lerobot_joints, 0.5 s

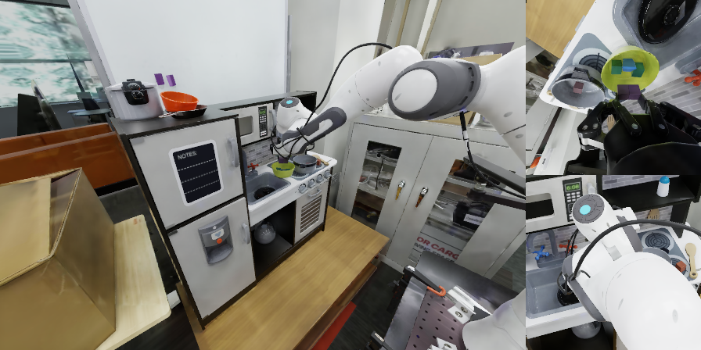R joints -17 48 6 -76 -34 147 55, 825 -207 84, 39 -32 -87, 70 71 5, 48. Camera 204 456 479, 67 -56 -48, -66 -75 -5
{"j1.pos": -16.7, "j2.pos": 48.0, "j3.pos": 6.1, "j4.pos": -75.8, "j5.pos": -33.6, "j6.pos": 147.0, "j7.pos": 54.7, "grip.pos": 54}

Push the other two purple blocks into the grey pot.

{"j1.pos": -34.3, "j2.pos": 39.1, "j3.pos": 19.5, "j4.pos": -87.0, "j5.pos": -22.5, "j6.pos": 144.6, "j7.pos": 25.2, "grip.pos": 8}
